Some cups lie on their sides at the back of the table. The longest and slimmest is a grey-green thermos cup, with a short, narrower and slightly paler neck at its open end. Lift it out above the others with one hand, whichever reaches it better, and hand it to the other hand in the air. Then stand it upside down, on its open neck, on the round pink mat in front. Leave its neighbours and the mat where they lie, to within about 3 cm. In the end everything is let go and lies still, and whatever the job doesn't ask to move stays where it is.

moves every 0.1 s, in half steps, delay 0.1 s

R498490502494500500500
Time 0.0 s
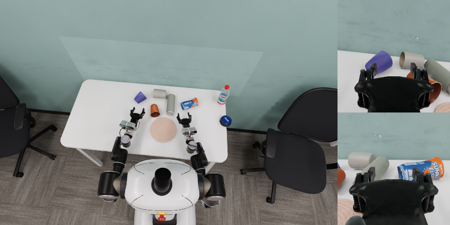C561 R531811419483506598402492484067e562798276 L451806426524505597404518523067e424792283

R498480502490500500500
R494470508478500503500
R489472513466502504500
R479464523462502504500
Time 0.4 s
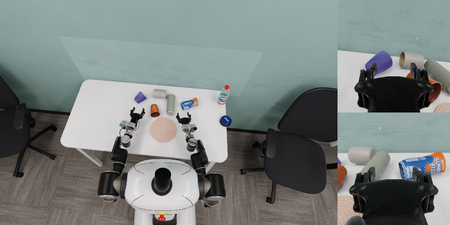C561 R530810419483521596402489485067e561798279 L451806426524505597404518523067e424792283

R471468529456500504500e472498587
R466476538454500504500e463490610
R458482544456500504500
R456496546454500504500
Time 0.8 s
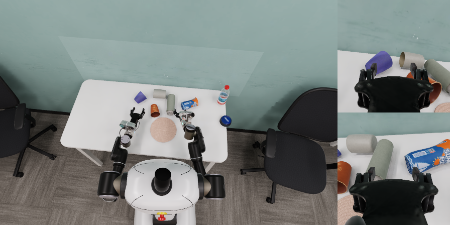C561 R524808424482552583402482491067e554797296 L451806426524505597404518523067e424792283

R458504546452500504500
R460510544450502504500e474434629
R460514542450502506500e525422633
R476524535450500500500e530416625
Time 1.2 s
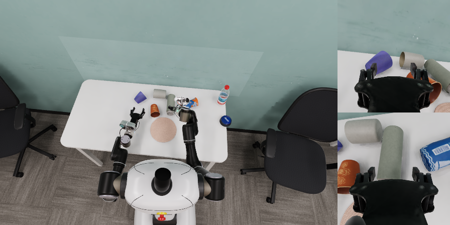C561 R514810431479576562403475498067e542787318 L451806426524505597404518523067e424792283

R483524531450500498500e514404615
R495512524466500498500e502420582
R499506516478500497500
R496508506486500499500
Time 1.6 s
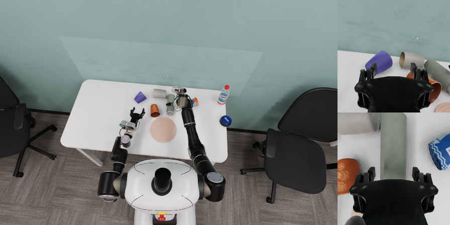C561 R511815436479590538403475505067e545773337 L451806426524505597404518523067e424792283

R494506504494500500500
R498504502e521490511
Re520494507
R510500504
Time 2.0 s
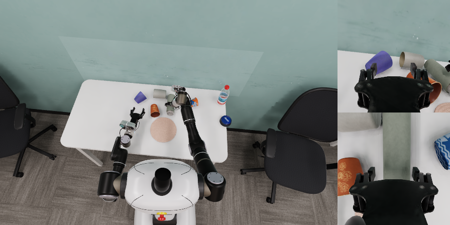C561 R510816436478592533404474506067e546769340 L451806426524505597404518523067e424792283

hold
hold
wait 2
R498516508
R497532514
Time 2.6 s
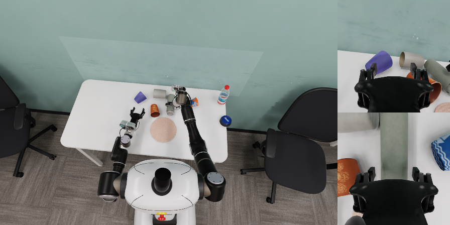C561 R510816437479592534403475506067e547768341 L451806426524505597404518523067e424792283

R500524508
R500520506e521482513
R494522510e521478515
R504526510
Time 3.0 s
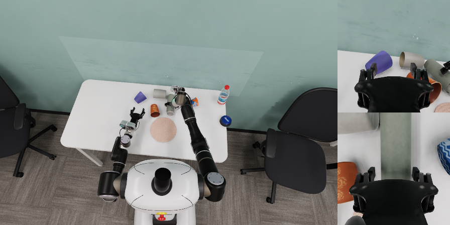C561 R509821439478592533404474506067e549766343 L451806426524505597404518523067e424792283

R500520506
R498512504
R496512504e506482510
R494512504e509480512
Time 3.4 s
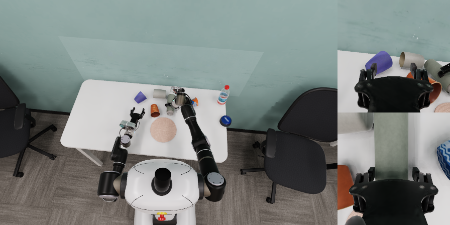C561 R509825440478592533403475506067e550763344 L451806426524505597404518523067e424792283

R504514506
R500514504
R498508502
R496504500498500500460
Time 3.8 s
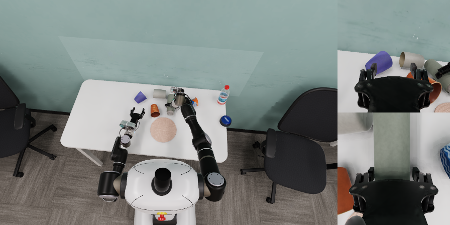C561 R509827441479592534403475506067e551761346 L451806426524505597404518523067e424792283

R498502498498500500460
R500502498500500498460
R500502498500500500460
R498502498500500500460
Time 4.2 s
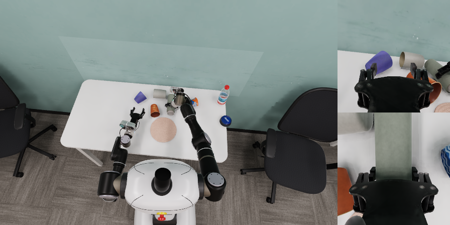C561 R509827442479592533403476507060e550760346 L451806426524505597404518523067e424792283

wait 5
R500486498 L504490500496506498500
R500470498 L508482500492510498500
R498436498504498502490 L520462499486520497500
R498412496510496504490 L538452496480528493500
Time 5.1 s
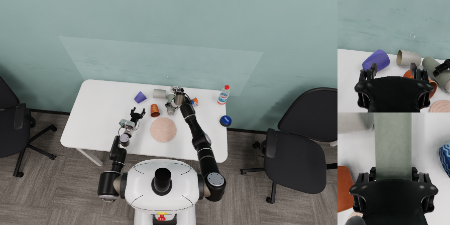C561 R509824440480592533403477507060e552762345 L453805425530510595406521527067e422791284

R499394484530488509490e580550466 L562432495476536493500
R501388472547482512490e614562446 L584424492472542491500
R506410452554478507490 L600416491472542491500
R497426442553476511490 L608420491472542491500
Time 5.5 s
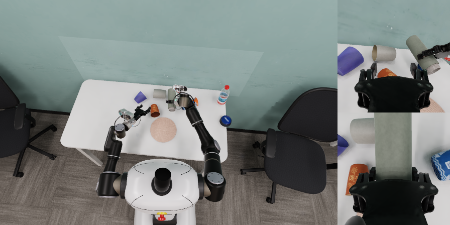C561 R510803437472581552404472493060e567770337 L467794423555527579418535545067e416788294

R499450436551478512490 L610426493472542491500
R503464436551480510490 L606436497470542491500
R499482440544480508490 L588456500472538493500
R498492450536482508490 L570470503476534493500
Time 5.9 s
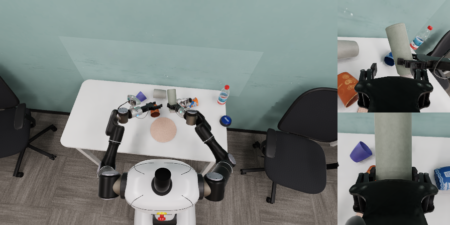C561 R511793426458554573409472468060e587778321 L489781421578537551437552558067e416782314

R500498464526488505490 L544486504482524495500
R501502476520490503490 L528494507486518497500
R497500486514492503490 L518502505492510498500
R502500492508496502490 L512502505496504500500
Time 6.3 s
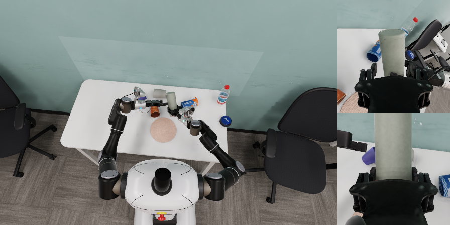C561 R511792420450538578414476455060e597778310 L498778421586539532449561561067e418774327

R498496496 L508502500e494490508
R498496498 L504498500e492492504
R498496500
R498494500
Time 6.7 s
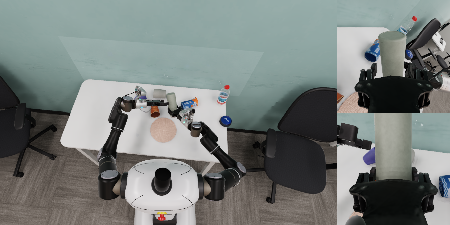C561 R511792420449536578414477454060e598778309 L499778421587540531450562560067e418772329

R498494500
R498496500
R500496500
R500496500
R498494500
R498494502
R498494502
R498494500
R498494500
R500494502
R500496502
R498496502
R498494502
R500494502
R500494502
R500494502
R500494502
R500496502
R500496502
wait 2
L516512505
L531522511498500498500
L526516505
L520512505
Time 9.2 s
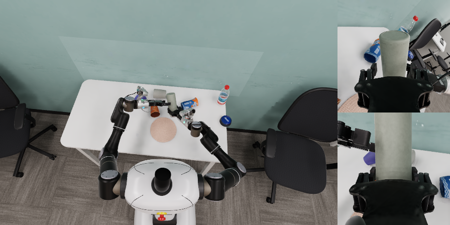C561 R511792419448536578415477454060e598777309 L502781422587539530451563560067e420772330

L524510509
L528512507
L522510505
L516508503
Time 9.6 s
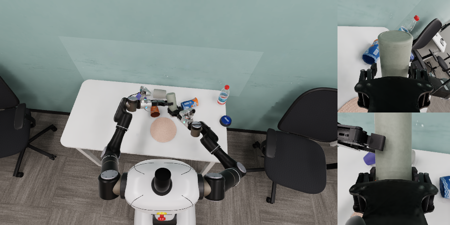C561 R511792420448535578415477454060e598777309 L506783424587539530451563560067e423772331

L514506503
L514506503
L516506503
L516506503
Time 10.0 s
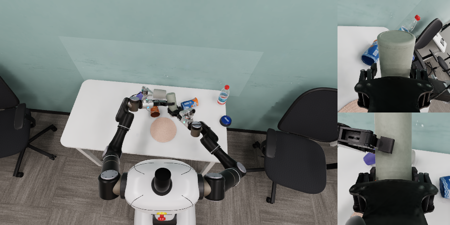C561 R511792420448535578415477454060e598777309 L509784425587539530450563560067e424772332

L512504503
L508502502500500498460
L504500500500500498460
L500502500500498500460e492496500
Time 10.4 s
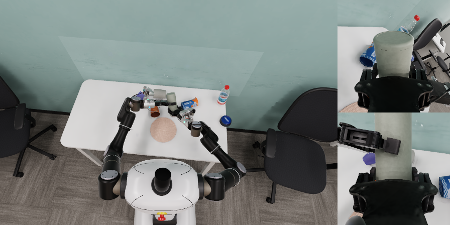C561 R511792420448536578414477454060e598777309 L511784425587539530451563560060e426772332

L500502500500500500460e492496500
L500504500500500502460
hold
hold
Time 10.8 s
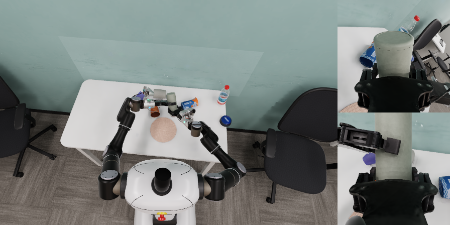C561 R511792420448536578414477454060e598777309 L511784425587538530451563560061e425772333

hold
hold
R498500498500500500514
R498500498500500500507
R498500498500500500506
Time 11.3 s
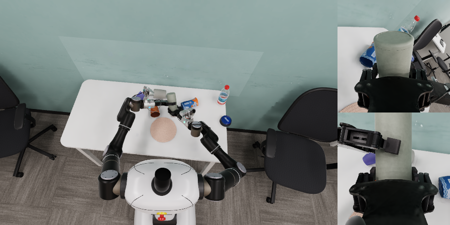C561 R511792420448535578414477454063e598777309 L511785426587539531450563560061e425772333

L502496496
R502504500 L502496498
R502504500 L502496498
R502506500 L502496500
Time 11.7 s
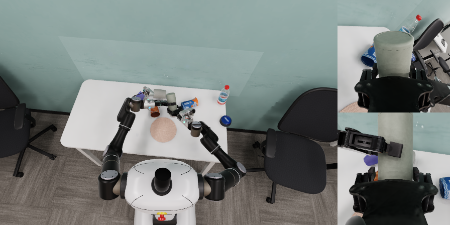C561 R511791420448535578415477454066e598777308 L511785426586540531450563559061e425772332

R508500490 L502496500
R515494479 L502496498
R530484456
R543478438
R551476431 L498498494506502500490
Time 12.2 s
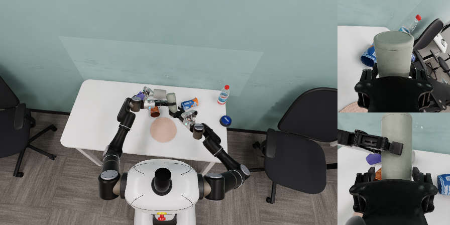C561 R514788413448535578415477453066e603775304 L511785425587539531450563559061e425772332

R549476432 L493498488512502501490
R538484448 L483508473522500505490
R526492465 L478512459530500507490
R513500483 L469524435539502510490
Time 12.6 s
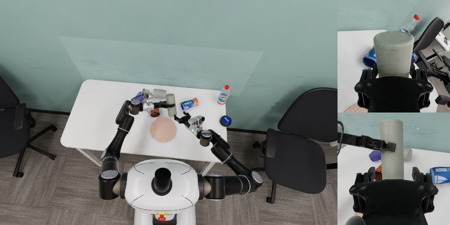C561 R522782401448534578415477453066e613767294 L508786422586537536449554567061e421775326

R508506496 L462530420547504512490
R504508500 L462544412549504512490
R504506502 L464550414549504512490
R504506502 L471550429543502510490
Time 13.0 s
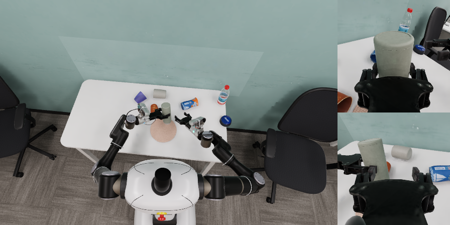C561 R523782400448535578415477453066e614765292 L500792408583530547446523581060e409781308

R504506502 L477548445534502508490
R504506502 L486544463522502505490
R504506502 L491542474514502503490
R504504500 L493536486506500502490
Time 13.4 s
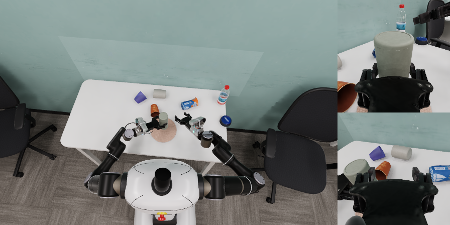C561 R523782400448535578415477453066e614765292 L496801399583522552447501584061e403782295

R502504500 L496532490
L498520496
L500512498
L502504498
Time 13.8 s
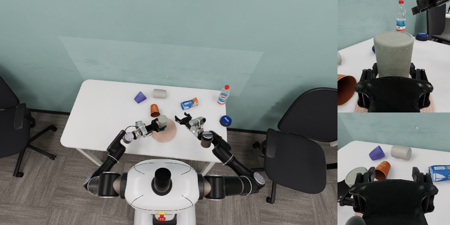C561 R523782400448535578415477453066e614765292 L495806398582522553446500584061e403782293

hold
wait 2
L502502498
L502506500
L500510500
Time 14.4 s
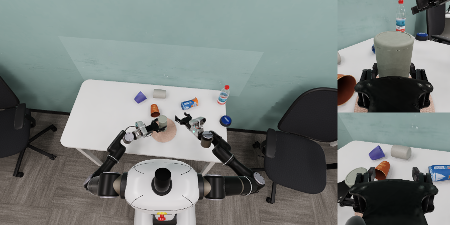C561 R523782400448535578414477454066e614765292 L495807397582522552446500584061e403782293

L500510500
L500508500
L500508500
L500500500
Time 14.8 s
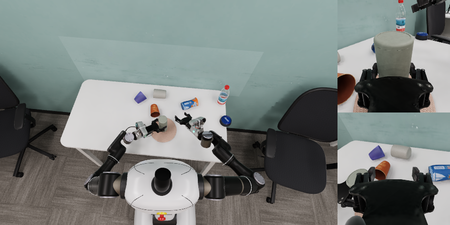C561 R523782400448535578414477454066e614765292 L495808397582521552446499584061e403782293

hold
hold
hold
L500502500500500500514
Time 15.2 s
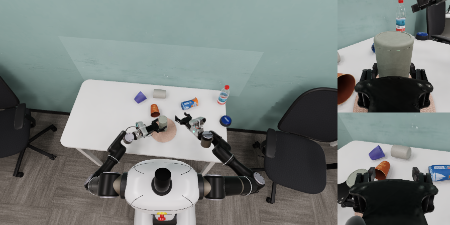C561 R523782400448535578414477454066e614765292 L495808397582522552446500584061e403782293

L500502500500500500507
L500502500500500500506
hold
hold
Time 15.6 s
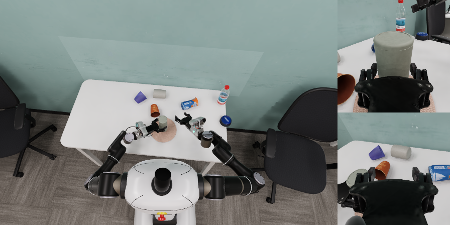C561 R523782400448535578414477454066e614765292 L495808397582522552446500584066e403782293

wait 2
L494500496
L488498493
L475492487
L469486483
L461478478
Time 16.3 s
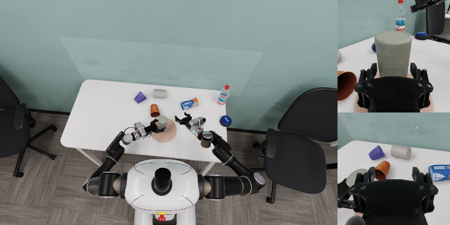C561 R523783400448535578414477454066e614765292 L492807396582522552446500584066e401781291

L459472472
L461468476
L465466478
L475474485
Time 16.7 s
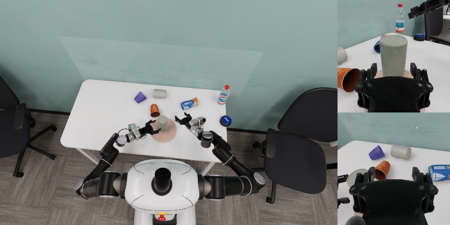C561 R523783400448535578414477454066e614765292 L485801391582521552446500584066e395777286

L483482489
L492492494
L496498498
hold
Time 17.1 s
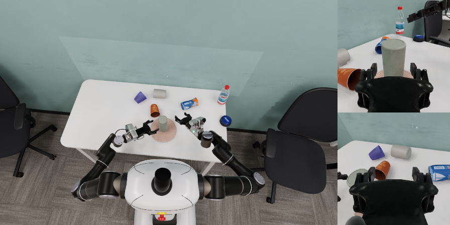C561 R523783400448535578414477454066e614765292 L482798389582521553446499584066e392774283

hold
hold
hold
hold
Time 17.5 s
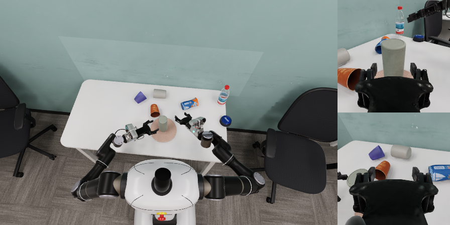C561 R523783400448535578414477454066e614765292 L482798389582521553446500584066e392774283

hold
hold
hold
hold
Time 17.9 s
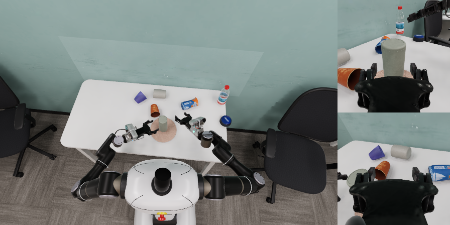C561 R523783400448535578414477454066e614765292 L482798389582522552446500584066e392774283

hold
hold
hold
hold
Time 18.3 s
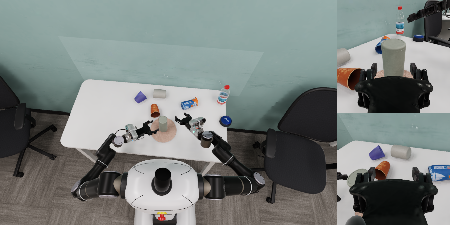C561 R523783400448535578414477454066e614765292 L482798389582522552446500584066e391774283

done
